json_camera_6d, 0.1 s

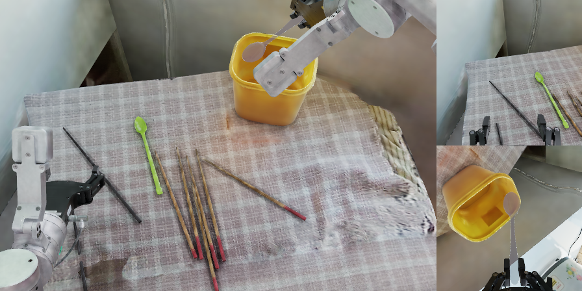R 128 -196 744, -22 -14 97, -68 -69 -25, 12. L -233 46 766, -3 -47 88, 100 1 4, 70. Camera 853, 0 -44 -90
{"right": {"position": [0.128, -0.196, 0.744], "rotation": [-0.702, 0.709, -0.060, -0.676, -0.691, -0.254], "gripper": 0.012}, "left": {"position": [-0.233, 0.046, 0.766], "rotation": [0.022, -0.881, -0.473, 0.999, 0.006, 0.035], "gripper": 0.070}}

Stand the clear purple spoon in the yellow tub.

{"right": {"position": [0.131, -0.205, 0.755], "rotation": [-0.637, 0.771, 0.007, -0.749, -0.616, -0.242], "gripper": 0.000}, "left": {"position": [-0.233, 0.046, 0.766], "rotation": [0.022, -0.881, -0.473, 0.999, 0.006, 0.035], "gripper": 0.070}}
